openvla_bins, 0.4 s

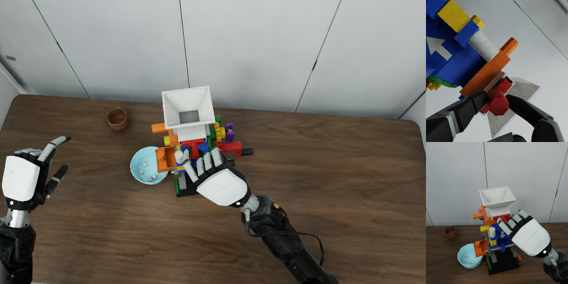R -45 20 787, -38 -80 47, -66 -12 -74, 19, tips -2 136 179, -6 172 175, -16 123 108, -30 128 112, -51 130 118. L -350 34 827, 51 -31 80, 29 -82 -49, 74, tips 53 114 170, 50 208 163, 39 129 100, 54 131 101, 76 130 103. Camera 1005, 0 -44 -90

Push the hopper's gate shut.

128 126 128 129 128 128 32 128 128 128 128 128 128 128 128 128 128 128 128 128 128 128 128 128 128 128 128 128 205 128 128 128 128 128 128 128 128 128 128 128 128 128 128 128
